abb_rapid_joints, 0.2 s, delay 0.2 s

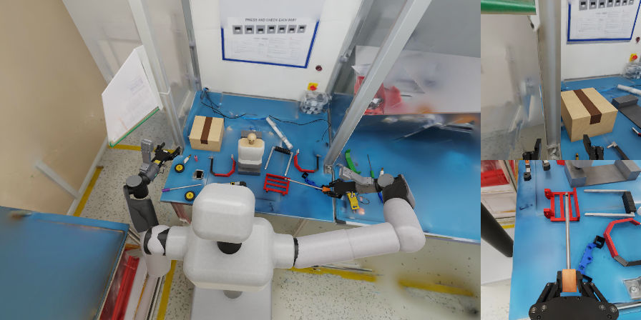R joints -26 110 -16 -76 73 -32 71, 348 -404 72, 16 72 -68, 98 -21 1, 22. L joints 7 13 -30 -125 -6 47 -43, 469 325 152, 93 -26 -27, -26 -97 2, 70. Camera -199 -34 1173, 52 3 -85, 7 -100 1
T_ROB_R: MoveAbsJ [-26.0,110.3,-15.9,-76.3,73.5,-31.6,70.9], vmax, fine, tool0;
T_ROB_R: g_MoveTo 21.8;
T_ROB_L: MoveAbsJ [6.5,13.1,-30.4,-125.0,-6.4,46.9,-43.1], vmax, fine, tool0;
T_ROB_L: g_MoveTo 70.4;

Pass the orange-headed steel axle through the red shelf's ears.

T_ROB_R: MoveAbsJ [-24.0,111.8,-18.7,-76.1,74.1,-32.4,71.3], vmax, fine, tool0;
T_ROB_R: g_MoveTo 0.0;
